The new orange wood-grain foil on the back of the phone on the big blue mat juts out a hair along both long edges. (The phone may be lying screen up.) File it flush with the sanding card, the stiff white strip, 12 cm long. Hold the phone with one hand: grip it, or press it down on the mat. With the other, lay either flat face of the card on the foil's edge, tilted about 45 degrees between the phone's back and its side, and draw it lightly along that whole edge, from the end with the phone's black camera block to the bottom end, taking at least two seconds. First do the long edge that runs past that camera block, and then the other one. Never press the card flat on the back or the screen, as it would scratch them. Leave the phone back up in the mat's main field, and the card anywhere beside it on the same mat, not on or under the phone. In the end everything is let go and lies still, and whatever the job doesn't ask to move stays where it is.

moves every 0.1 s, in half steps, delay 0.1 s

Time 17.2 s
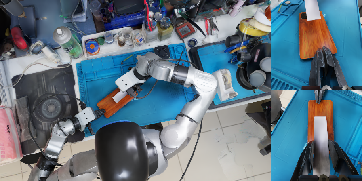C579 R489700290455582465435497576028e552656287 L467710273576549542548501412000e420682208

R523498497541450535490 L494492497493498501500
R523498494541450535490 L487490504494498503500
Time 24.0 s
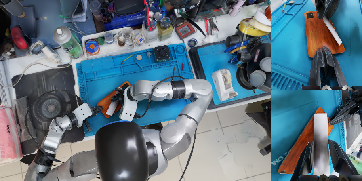C579 R477704280440580490420442518028e551671286 L465710277577549542548500412000e418681212

R483502483506504497490 L494510497494498503500
R483500483507504499490 L494512497494498503500
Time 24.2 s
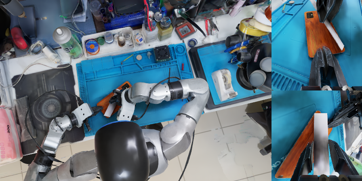C579 R476704279440580492420442519028e549672287 L465710277577549542548500412000e418681212

R486500486506502500490 L493512496494496503500
R490500490 L493512496494498503500
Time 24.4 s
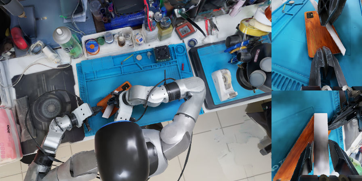C579 R474704278441580494420442519028e547672288 L465710277577549542548500412000e418681212

R494502494 L494510497494498503500
R499500496 L494512497494498503500
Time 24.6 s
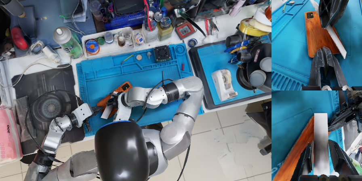C579 R473704277441580494420442519028e545673289 L465710277576549542548500412000e418681212

L494512497494498503500
L493512496494498503500
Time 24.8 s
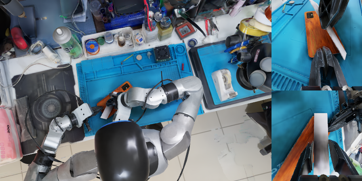C579 R473704277441580495420442519028e545673289 L465710277576549542548500412000e418681212

L493512496494498503500
L494512497494498503500
L494512497494498503500
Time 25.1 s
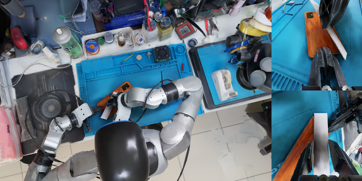C579 R473704277441580495420442519028e545673289 L465710277577549542548500412000e418681212

L493512496494498503500
L493512496494498503500
